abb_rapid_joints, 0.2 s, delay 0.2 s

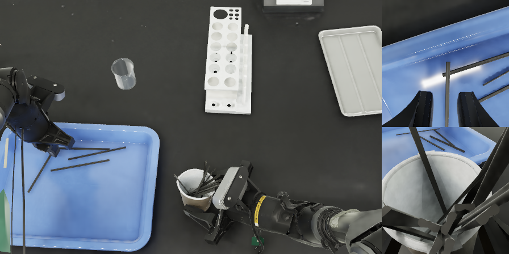R joints 31 119 -43 -44 -51 18, 311 22 44, 37 83 -41, 91 -41 -2, 54. L joints 6 122 -89 0 63 27, 409 337 40, 2 0 -100, -37 -93 -1, 20. Camera 5 -3 862, 48 5 -87, 4 -100 -4
T_ROB_R: MoveAbsJ [30.7,118.6,-42.6,-43.8,-50.6,18.1], vmax, fine, tool0;
T_ROB_R: g_MoveTo 54.4;
T_ROB_L: MoveAbsJ [6.1,122.2,-89.0,-0.1,63.2,27.4], vmax, fine, tool0;
T_ROB_L: g_MoveTo 19.6;

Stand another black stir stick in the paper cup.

T_ROB_R: g_MoveTo 53.6;
T_ROB_L: MoveAbsJ [5.9,124.7,-86.2,-0.1,59.1,27.2], vmax, fine, tool0;
T_ROB_L: g_MoveTo 14.7;
